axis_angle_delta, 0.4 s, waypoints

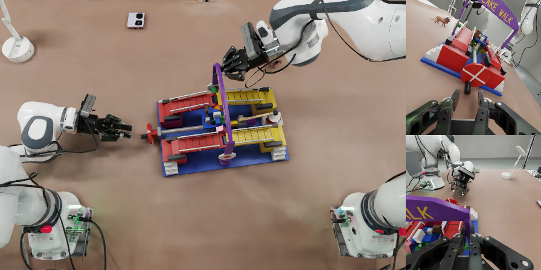R 448 -28 204, -15 85 -51, 99 17 -1, 9. L 282 302 61, -8 -93 -35, -85 -12 52, 38. Camera -94 15 1027, 35 1 -94, 1 -100 -1

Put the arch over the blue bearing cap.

right position: 0.0 0.2 -1.1; rotation: 0.52 0.52 0.68 0.3; gripper: 0.0
left position: 0.0 0.0 0.0; rotation: -0.71 -0.22 -0.67 0.1; gripper: 3.8
